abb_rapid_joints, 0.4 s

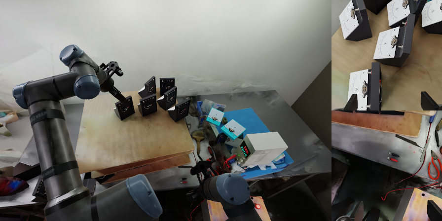R joints -70 -52 -130 -73 89 1, 327 -166 265, 26 8 -96, 33 -94 1, 87. L joints -69 -119 -38 -105 66 73, 742 167 467, 26 -33 -91, -81 -59 -2, 88. Camera 144 5 1002, 67 -7 -74, -11 -99 0
T_ROB_R: MoveAbsJ [-69.5,-51.8,-129.7,-72.8,89.0,0.6], vmax, fine, tool0;
T_ROB_R: g_MoveTo 87.1;
T_ROB_L: MoveAbsJ [-68.6,-119.4,-37.6,-105.2,66.3,73.4], vmax, fine, tool0;
T_ROB_L: g_MoveTo 87.6;

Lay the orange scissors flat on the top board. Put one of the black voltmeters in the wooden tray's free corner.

T_ROB_R: MoveAbsJ [-86.6,-81.1,-131.4,-51.8,93.2,-30.4], vmax, fine, tool0;
T_ROB_L: MoveAbsJ [-68.7,-119.9,-37.2,-105.2,66.1,73.8], vmax, fine, tool0;
